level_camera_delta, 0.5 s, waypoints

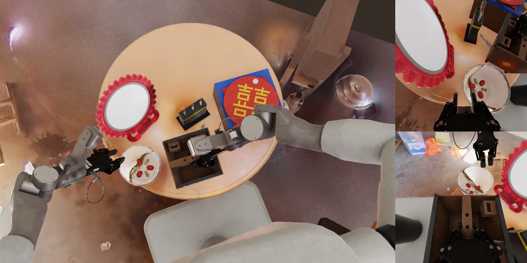R -14 1066 173, -67 71 -22, -30 1 95, 20. L -246 1083 184, 56 74 38, 72 -19 -67, 30. Camera 1176, 0 97 24, 100 0 0

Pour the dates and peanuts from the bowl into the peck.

R525473509501500500514 L522527516500500500497
